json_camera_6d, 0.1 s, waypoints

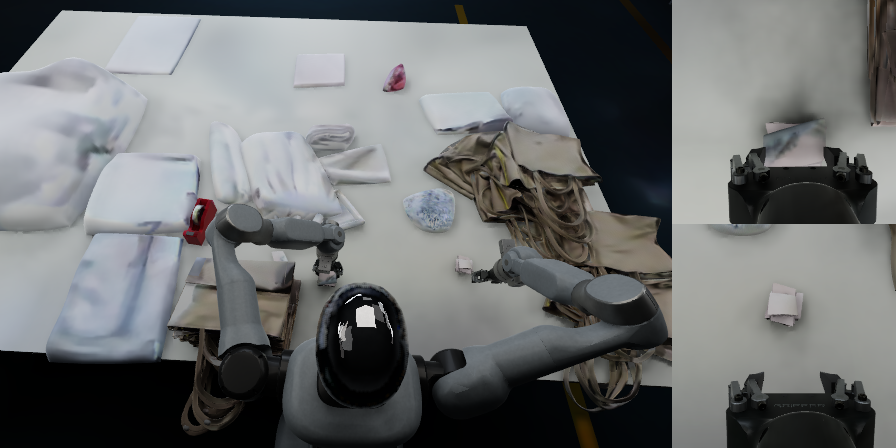R 524 206 1312, 0 33 94, 100 3 -1, 68. L -32 206 1431, -2 55 83, -99 -14 7, 68. Camera 1343, 2 -55 -84
{"right": {"position": [0.524, 0.206, 1.312], "rotation": [0.032, -0.944, 0.328, 0.999, 0.030, -0.010], "gripper": 0.068}, "left": {"position": [-0.032, 0.206, 1.431], "rotation": [-0.151, 0.823, -0.547, -0.988, -0.137, 0.065], "gripper": 0.068}}

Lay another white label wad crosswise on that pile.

{"right": {"position": [0.524, 0.206, 1.312], "rotation": [0.025, -0.945, 0.327, 1.000, 0.026, -0.002], "gripper": 0.069}, "left": {"position": [-0.033, 0.206, 1.430], "rotation": [-0.157, 0.820, -0.551, -0.987, -0.140, 0.073], "gripper": 0.082}}
